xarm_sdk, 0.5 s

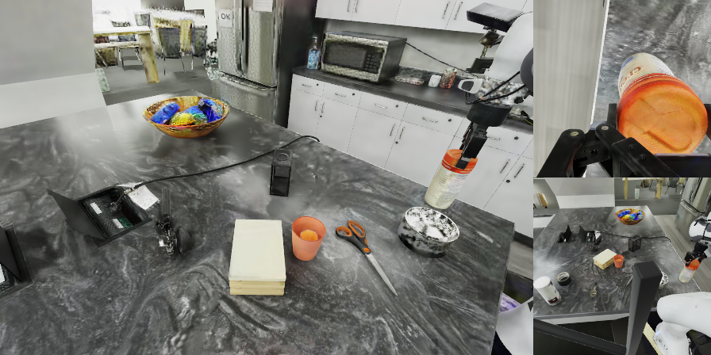R 260 -237 153, 0 0 -100, 0 100 0, 75. Camera 387 567 496, 43 -70 -57, -84 -55 4
arm.set_servo_cartesian([259.9, -237.5, 153.5, -180.0, 0.0, 180.0])
arm.set_gripper_position(730)

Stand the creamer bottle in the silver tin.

arm.set_servo_cartesian([261.4, -221.1, 201.9, -179.9, 0.0, 180.0])
arm.set_gripper_position(342)
